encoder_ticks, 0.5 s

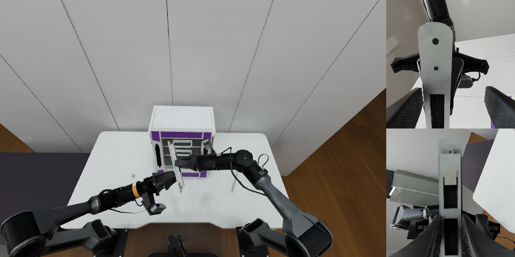R joints 24 68 -56 77 57 -19, 187 -11 388, 8 97 -24, 31 -25 -92, 20. L joints -43 71 -20 34 -67 78, 153 11 353, 27 -91 32, 27 -24 -93, 61. Camera -109 -36 935, 65 -4 -76, -2 -100 3
2326,2825,1406,2923,2693,1836,20,1560,2852,1818,2432,1291,2940,61

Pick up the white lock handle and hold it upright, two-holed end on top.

2326,2825,1406,2923,2693,1836,0,1541,2805,1798,2435,1355,2936,60
